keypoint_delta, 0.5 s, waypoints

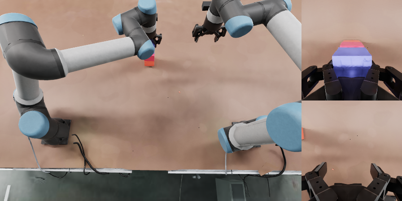R 257 773 564, 0 100 0, 100 0 0, 85. L -21 892 616, 0 100 1, 100 0 0, 51. Camera 1060, -1 95 32, 100 1 0

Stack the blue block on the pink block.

R500499501506501499497500498 L500515500460500499539499499
